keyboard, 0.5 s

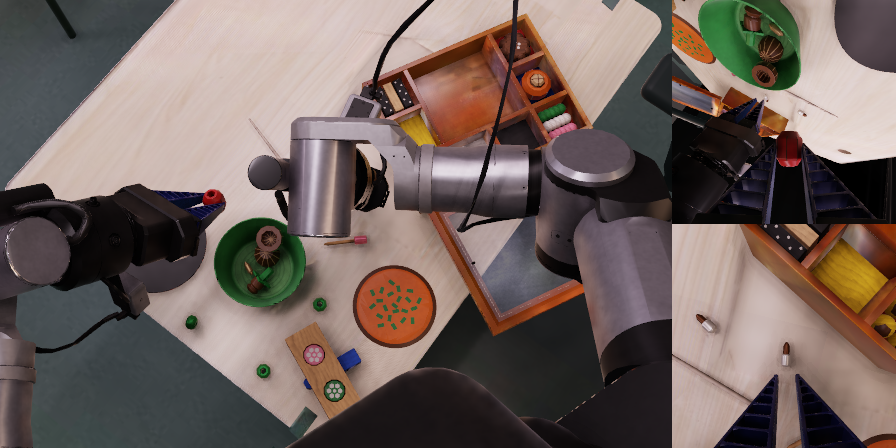R 19 1072 355, 13 93 35, 93 1 -36, 19. L -154 975 296, 57 72 39, -78 34 53, 26. Camera 1105, 0 96 27, 100 0 0

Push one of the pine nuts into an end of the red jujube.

R> d1 f13 w5 e1 x1 L> x26
